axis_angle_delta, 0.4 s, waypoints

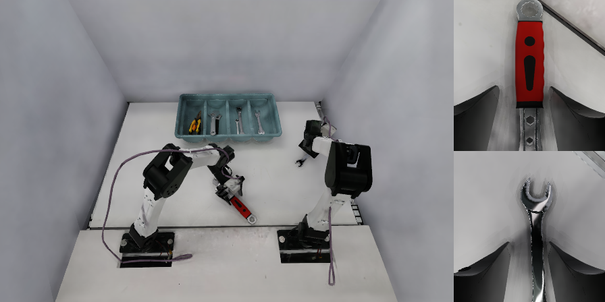R 409 -428 19, 45 -51 -73, -76 -65 -2, 45. L 167 -43 19, -68 -56 -47, -64 77 1, 62. Camera -109 9 852, 53 -2 -85, -2 -100 1

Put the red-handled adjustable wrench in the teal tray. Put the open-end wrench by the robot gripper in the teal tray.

right position: -1.0 0.0 -1.4; rotation: 0.31 0.92 0.25 3.2; gripper: 0.0
left position: -0.4 0.5 -1.0; rotation: 0.83 0.26 -0.50 0.8; gripper: 0.0
